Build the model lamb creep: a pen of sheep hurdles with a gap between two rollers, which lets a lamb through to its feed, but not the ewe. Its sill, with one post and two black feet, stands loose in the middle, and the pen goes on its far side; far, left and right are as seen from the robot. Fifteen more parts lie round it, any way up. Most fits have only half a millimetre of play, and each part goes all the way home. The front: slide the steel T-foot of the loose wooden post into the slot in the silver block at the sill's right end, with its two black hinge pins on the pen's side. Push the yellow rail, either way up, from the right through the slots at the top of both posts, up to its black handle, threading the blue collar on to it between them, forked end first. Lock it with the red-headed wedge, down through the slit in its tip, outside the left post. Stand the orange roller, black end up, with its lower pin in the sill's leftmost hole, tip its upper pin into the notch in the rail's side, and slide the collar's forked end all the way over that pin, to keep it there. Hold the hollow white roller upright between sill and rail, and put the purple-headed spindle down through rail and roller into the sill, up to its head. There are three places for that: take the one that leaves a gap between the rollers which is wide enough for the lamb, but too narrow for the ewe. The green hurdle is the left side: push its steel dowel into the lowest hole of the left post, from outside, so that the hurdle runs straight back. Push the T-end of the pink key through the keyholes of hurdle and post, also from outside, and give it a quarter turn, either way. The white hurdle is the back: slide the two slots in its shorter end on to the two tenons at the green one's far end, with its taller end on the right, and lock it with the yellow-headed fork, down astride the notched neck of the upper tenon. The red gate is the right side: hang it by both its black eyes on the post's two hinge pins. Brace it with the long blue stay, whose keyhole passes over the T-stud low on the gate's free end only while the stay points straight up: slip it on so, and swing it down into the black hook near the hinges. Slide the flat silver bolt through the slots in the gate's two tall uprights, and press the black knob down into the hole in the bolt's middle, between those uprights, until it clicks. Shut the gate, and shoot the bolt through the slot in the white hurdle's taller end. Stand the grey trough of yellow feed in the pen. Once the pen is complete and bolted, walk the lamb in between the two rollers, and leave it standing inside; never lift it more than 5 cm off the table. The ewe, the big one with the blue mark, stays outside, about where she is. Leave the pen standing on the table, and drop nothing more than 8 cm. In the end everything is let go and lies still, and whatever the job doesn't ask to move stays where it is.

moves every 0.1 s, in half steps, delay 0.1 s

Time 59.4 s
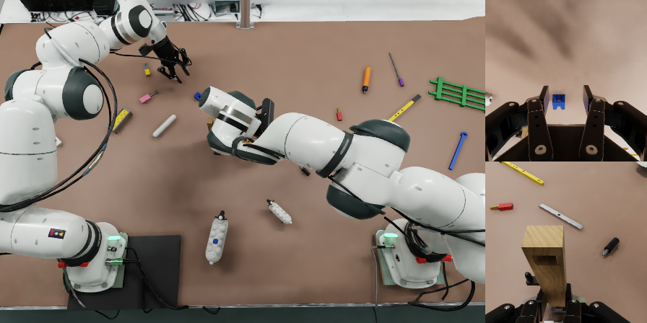C570 R531748363571570494491500400025e563645298 L435752434539586469563500578046e384648347

R492504502
R494502504
R496502504
R496500504
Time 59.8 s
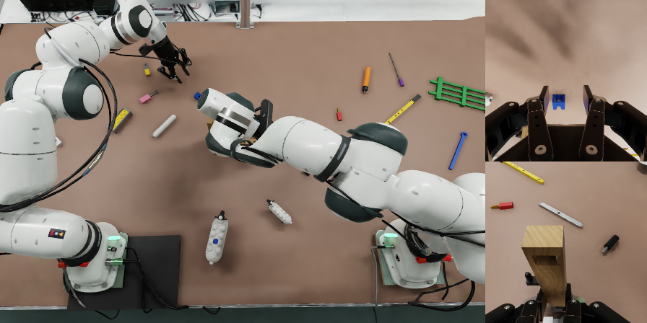C570 R530748363571570495491502400025e562647297 L435752434539586469563500578046e384648347

R496500502
hold
R498500500
R498498498
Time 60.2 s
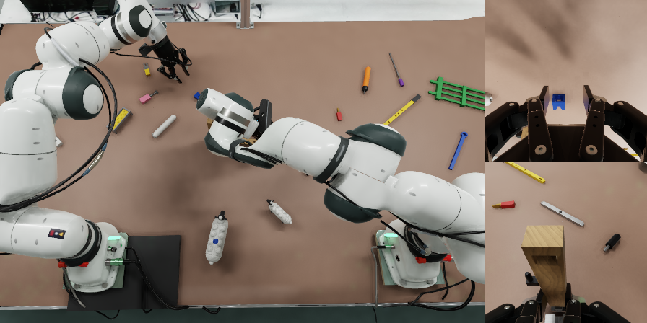C570 R530749363571570496492502400025e561648296 L435752434539586469563500578046e384648347

R498498498e494512490
R498498498e494512490
R498498500
R498500500
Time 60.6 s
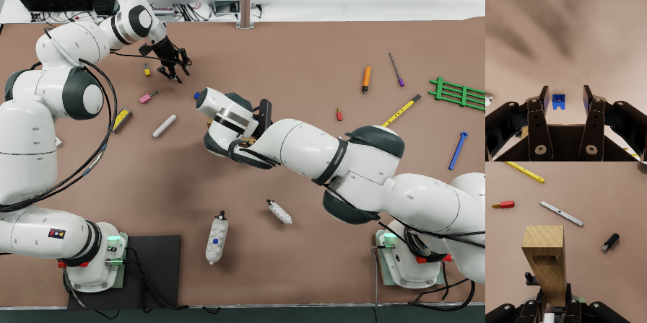C570 R529748363571570495492502400025e561648296 L435752434539586469563500578046e384648347

R498502500
hold
hold
hold
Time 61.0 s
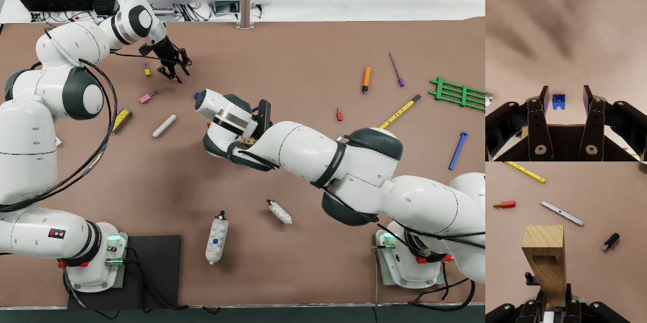C570 R529748363572570496492502400025e560649295 L435752434539586469563500578046e384648347

hold
hold
hold
hold
R500500502
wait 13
R500498498
hold
hold
hold
hold
hold
hold
hold
hold
hold
hold
hold
R500498500
R498498500
hold
hold
hold
R498500500
hold
R498500500498498500490
R496500500
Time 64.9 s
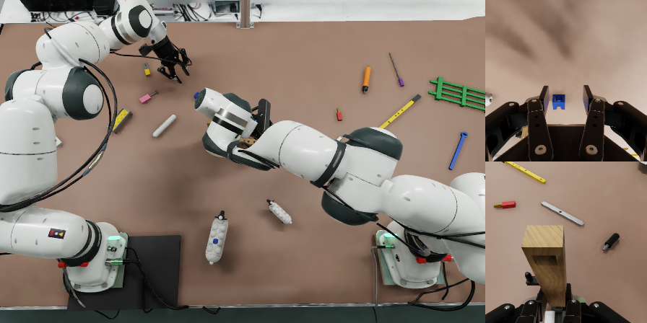C570 R529748363572570496492502400025e560649295 L435752434539586469563500578046e384648347

hold
hold
R498502502e494512492
R496502502e494514492
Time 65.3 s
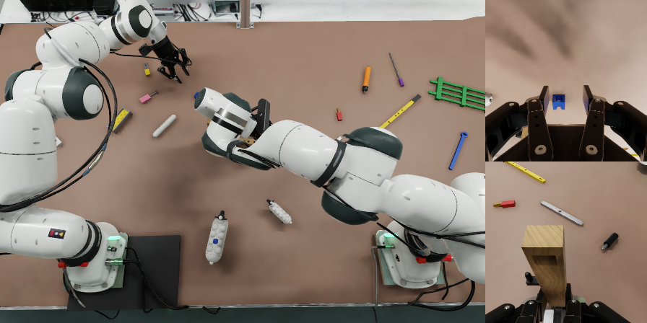C570 R528748363571570495492501400025e560650296 L435752434539587469563500578046e384648347

R496502502
R492502502
R490502502
R488502502
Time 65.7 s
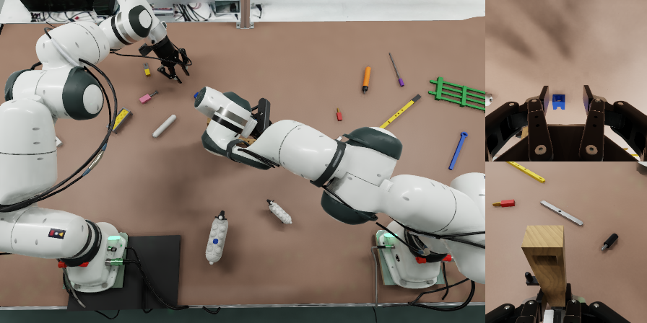C570 R528748363571570494492500400025e560650296 L435752434539587469563500578046e384648347

R486502502
R486502502
R488502502
R488502502
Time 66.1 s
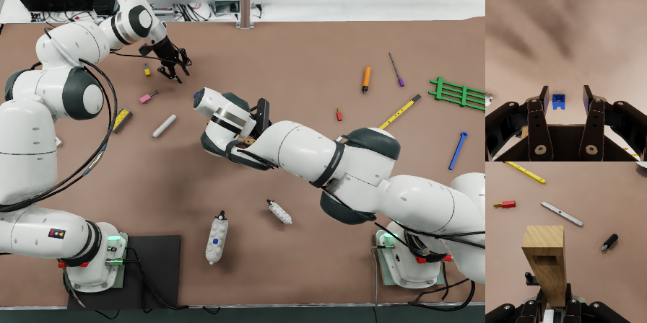C570 R528748363572569495492500400025e560651296 L435752434539587469563500578046e384648347

R488502502
R488502502
R490502502
R494500502
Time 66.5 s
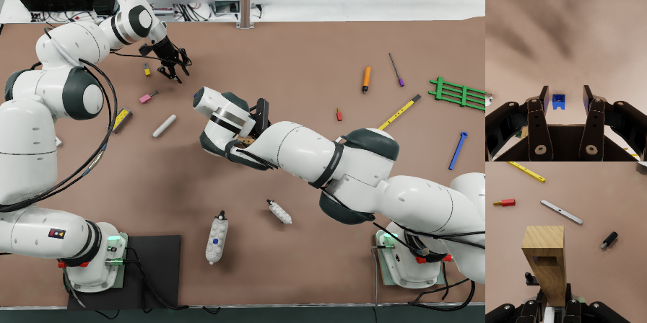C570 R527748363571570494492500400025e560652296 L435752434539587469563500578046e384648347

hold
R508500502
R510500502
R510500502
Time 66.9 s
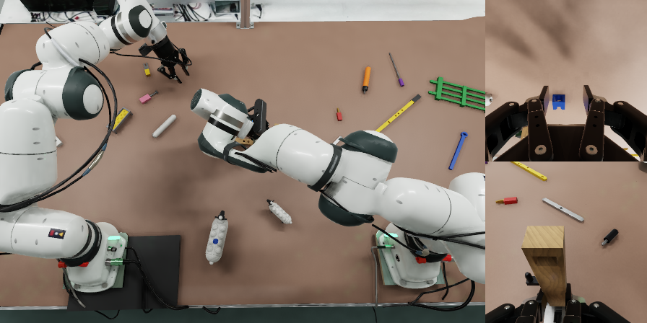C570 R526748363571570496493501400025e559653295 L435752434539587469563500578046e384648347

R510500502
R508500502
R508500502
R508500502
R508500502
R506500502
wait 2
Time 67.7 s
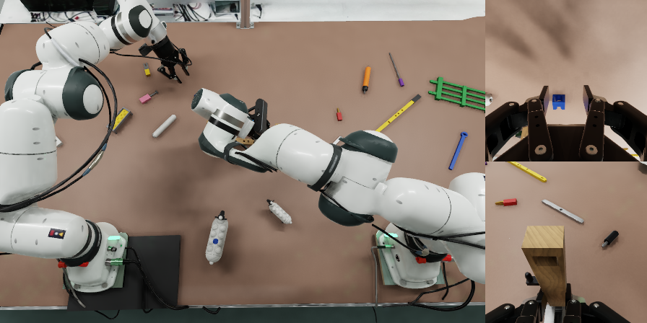C570 R527748363572569496493501400025e559653295 L435752434539587469563500578046e384648347

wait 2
R494500502
R490500502
R484500502
R478500502
R474500502
R470500502
R468500500
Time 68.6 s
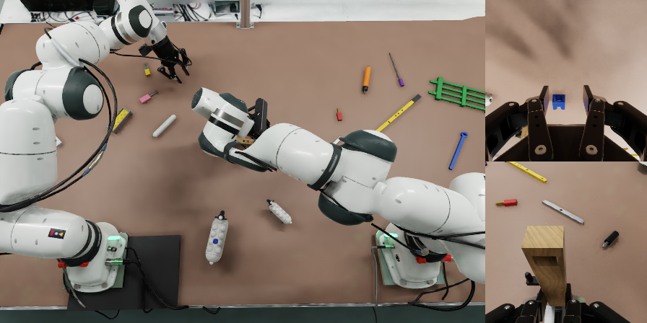C570 R526748364572569495493501400025e559654296 L435752434539587469563500578046e384648347

R466500500
R468500498
R470500496
R472500496
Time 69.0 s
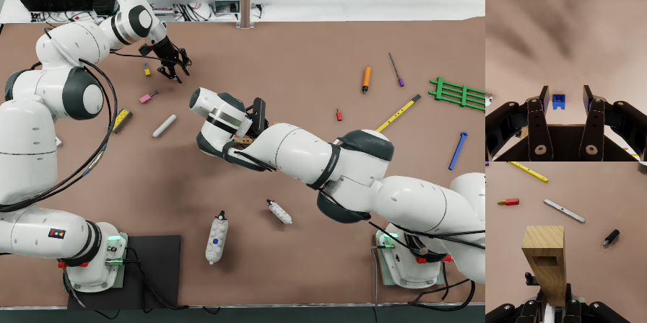C570 R525748364572569496493501400025e559656297 L435752434539587469563500578046e384648347

R474500494
R476500494
R476500494
R476500494
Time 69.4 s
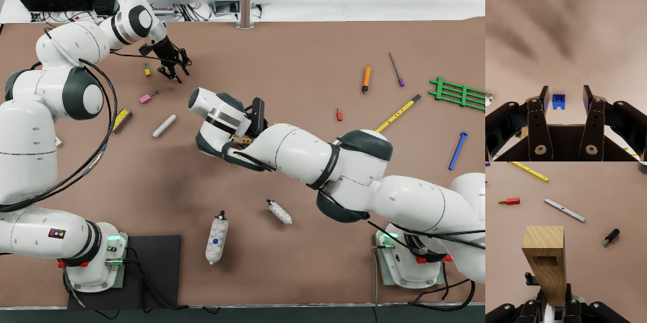C570 R524748365572569496493501400025e559657298 L435752434539587469563500578046e384648347

R478500494
R484500494
R488500494
R494500494
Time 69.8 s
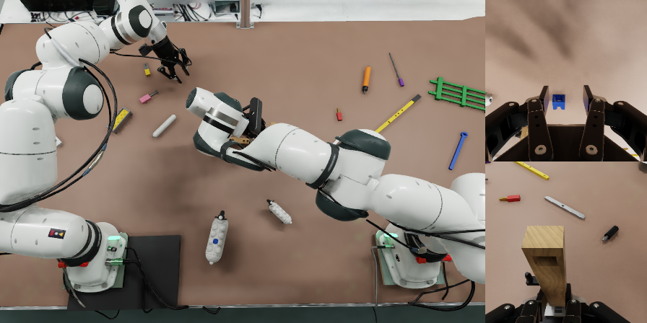C570 R522748364572569496494501400025e559659299 L435752434539587469563500578046e384648347

R498500496
R500500496
R500500496
R500500496
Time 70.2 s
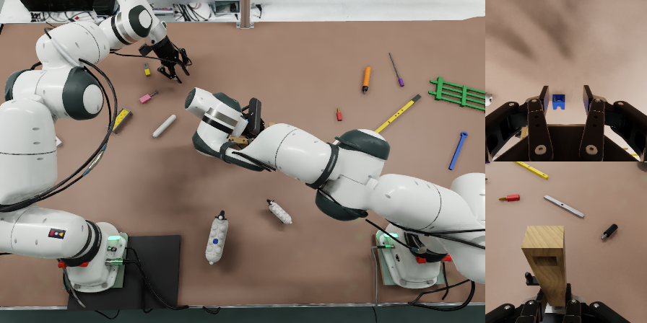C570 R521748364572570496493501400025e559660299 L435752434539587469563500578046e384648347

R500500496
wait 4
R498500498
R498500498500502502516
R498500498500502502516
R498500500500502502516
R498500502500500502511
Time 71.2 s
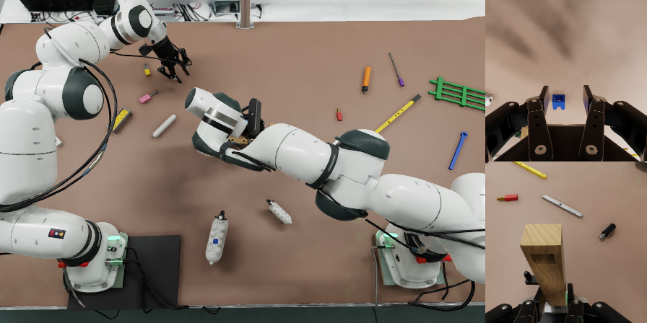C570 R521748363571570495492501400035e559660299 L435752434539587469563500578046e384648347

R492494498
R482492490500498502500
R474488482500496504500
R468486478500496504500
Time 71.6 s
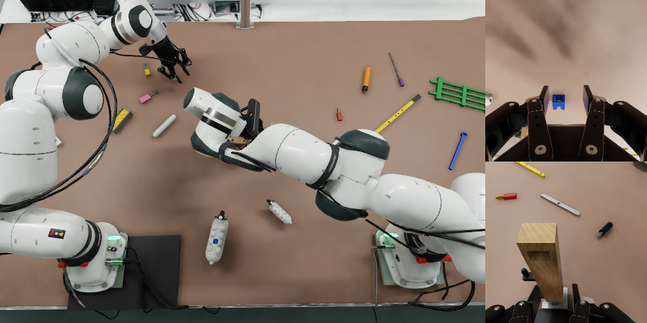C570 R519747362571571495492501400040e559659299 L435752434539587469563500578046e384648347

R468484476500494504500
R468484474502494502500
R458476466502492504500
R448468458502492506500
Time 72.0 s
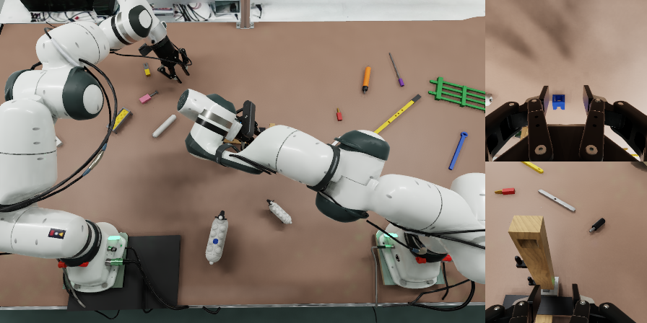C570 R514745359569573496495500400040e559659298 L435752434539587469563500578046e384648347

R425442437500488512500
R405418423500484516500
R422388467484464520500
R450366518470446522500
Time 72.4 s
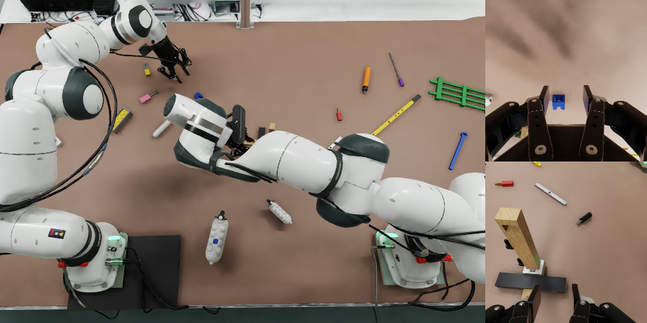C570 R503737350564577499501498400040e559657296 L435752434539587469563500578046e384648347

R519394606454430516500
R578426677444420511500
R630470717440414507500
R654500729440412507500
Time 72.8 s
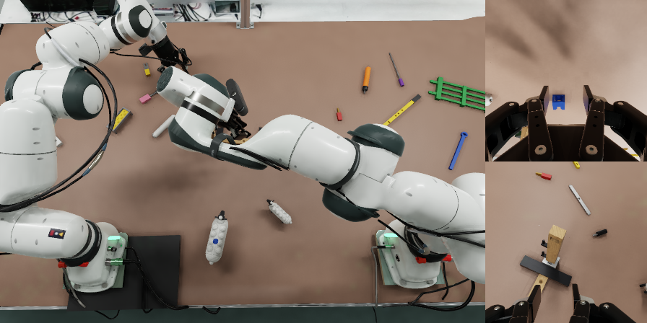C570 R502719362556583502534479408040e562648299 L435752434539587469563500578046e384648347

R672514712442408507500
R676512688446406509500
R684508664448402510500
R693504648450398510500
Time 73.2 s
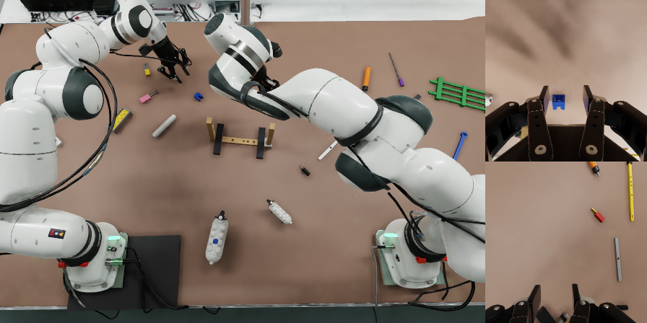C570 R527719398550586500570459441040e572639312 L435752434539587469563500578046e384648347

R707504630450396510500
R719506618452394510500
R729510598454392508500
R733512584456388508500
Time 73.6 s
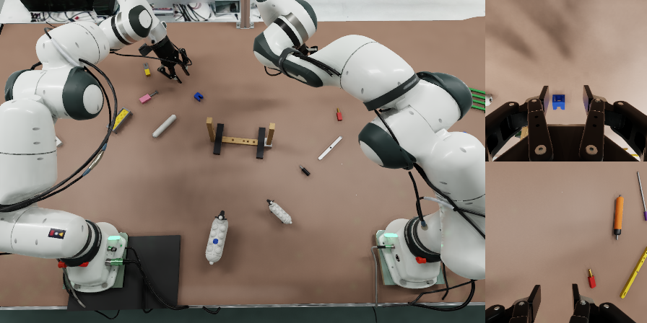C570 R558719422545589501589456492040e584629319 L435752434539587469563500578046e384648347

R733514558458386506500
R732516540458386506500
R728518516462384504500
R724520500464384504500
